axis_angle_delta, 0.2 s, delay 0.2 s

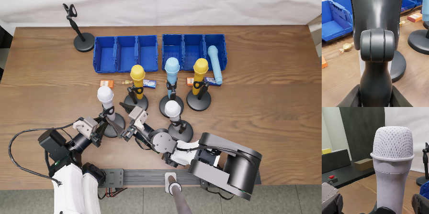R 215 148 231, 57 80 20, 82 -55 -18, 65. L 215 220 123, 77 -57 -30, -60 -80 -1, 25. Camera 57 -4 791, 30 1 -95, 0 -100 -1

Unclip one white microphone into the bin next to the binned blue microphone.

right position: 1.2 0.8 -0.8; rotation: -0.44 0.21 -0.87 1.7; gripper: 6.6
left position: -0.4 -0.6 -0.3; rotation: -0.78 -0.11 -0.62 1.8; gripper: 0.0
